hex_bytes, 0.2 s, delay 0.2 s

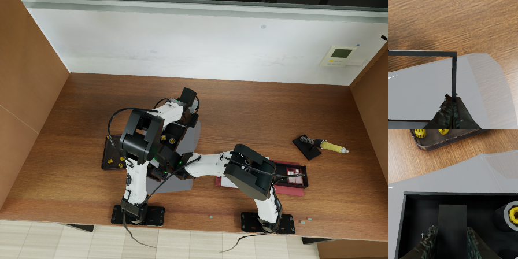R -156 861 352, -59 74 32, 39 -9 92, 23. L -10 876 582, 18 91 36, 92 -3 -39, 3. Camera 925, 1 85 52, 100 -2 0

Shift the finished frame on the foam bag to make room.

8157D67DA8437FC7C7FFF7DA7BB7D981D7E37A8FFF
